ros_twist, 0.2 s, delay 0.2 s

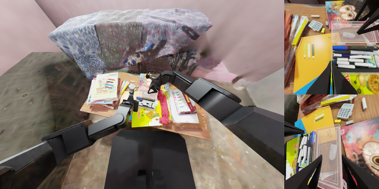R 566 -9 46, -16 61 -77, 92 -20 -34, 51. L 464 106 48, 63 -14 -76, -20 -98 1, 1. Base. Camera 217 23 572, 51 4 -86, 2 -100 -4

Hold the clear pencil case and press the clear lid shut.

right_twist: {linear: {x: -0.013, y: 0.005, z: 0.078}, angular: {x: -0.04, y: -0.06, z: -0.07}}
right_gripper: {position: 0.051}
left_twist: {linear: {x: 0.000, y: 0.000, z: 0.000}, angular: {x: 0.00, y: 0.00, z: 0.00}}
left_gripper: {position: 0.000}
cmd_vel: {linear: {x: 0.000, y: 0.000}, angular: {z: 0.00}}
